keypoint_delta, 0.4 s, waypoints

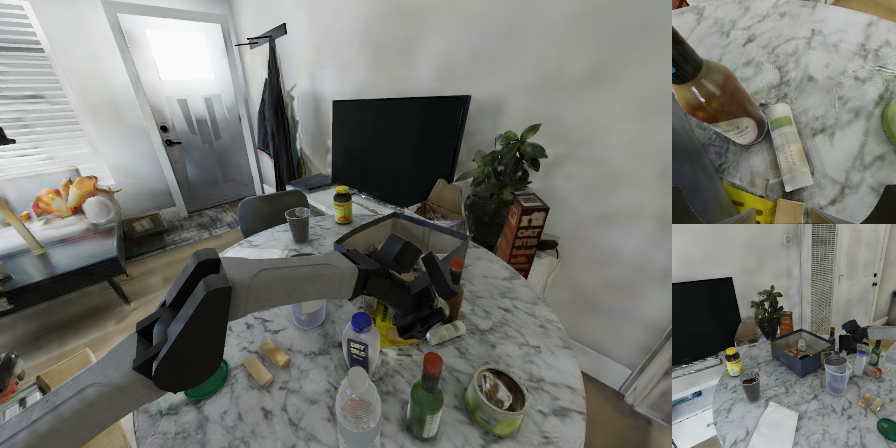R 153 466 395, 69 70 16, 5 17 -98, 46. Camera 511, -2 45 89, 100 5 0

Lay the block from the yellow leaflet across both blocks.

R496518500494508502494507492
